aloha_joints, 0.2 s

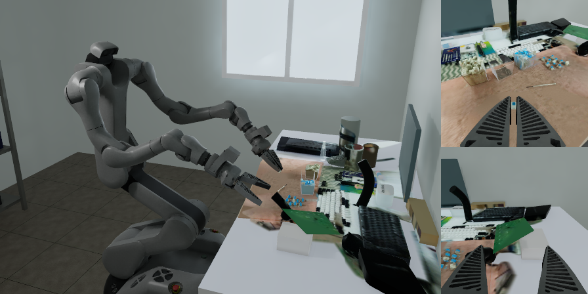R joints -67 0 0 -102 0 -54 0, 517 -226 143, 90 0 -44, 0 -100 -1, 119. L joints 62 24 6 -87 -5 52 -31, 479 241 53, 72 -31 -63, -40 -92 -1, 10. Base. Camera 816 -1522 809, -32 88 -34, 94 34 0
[1.087, 0.415, 0.107, -1.514, -0.094, 0.904, -0.541, 0.09, -1.173, 0.008, 0.004, -1.772, 0.006, -0.949, -0.002, 0.99, 0.000, 0.000, 0.000]

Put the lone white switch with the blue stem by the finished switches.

[1.082, 0.409, 0.109, -1.515, -0.095, 0.913, -0.537, 0.03, -1.173, 0.008, 0.004, -1.772, 0.006, -0.949, -0.002, 0.99, 0.000, 0.000, 0.000]
